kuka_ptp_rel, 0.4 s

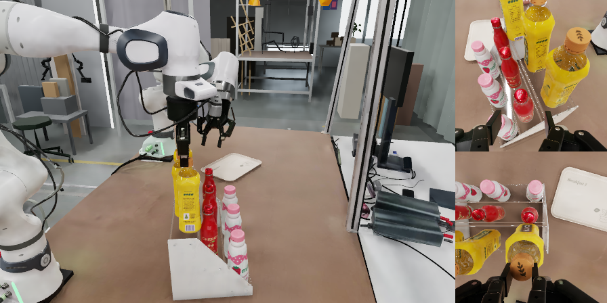R joints 7 -16 7 -115 2 98 -3, 448 -401 428, -2 0 -100, 30 -95 -1, 29. L joints -37 20 -14 -95 -33 136 67, 442 -97 354, -7 -61 -79, -99 11 1, 56. Camera 712 -1128 778, -18 90 -39, 98 20 0

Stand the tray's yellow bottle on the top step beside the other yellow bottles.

R: PTP_REL {A1 0.22, A2 -0.17, A3 -0.23, A4 -0.10, A5 -0.07, A6 0.01, A7 0.06}
R: GRIP(0.2)
L: PTP_REL {A1 -0.01, A2 -0.06, A3 -0.02, A4 -0.04, A5 0.01, A6 0.01, A7 -0.05}
L: GRIP(55.3)
